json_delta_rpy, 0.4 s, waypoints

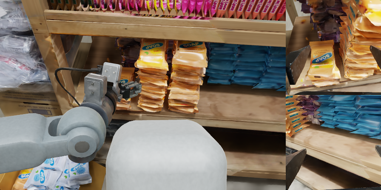R 303 -440 114, 88 40 -26, 41 -91 -2, 101. L 423 77 213, 89 -24 -38, -25 -97 0, 88. Camera -140 33 800, 64 -1 -77, -2 -100 0

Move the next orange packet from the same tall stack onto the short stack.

{"left": {"position": {"x": 5.9, "y": -57.9, "z": 69.2}, "rotation": {"roll": -0.6, "pitch": -3.1, "yaw": -0.8}, "grip": 0.81}}
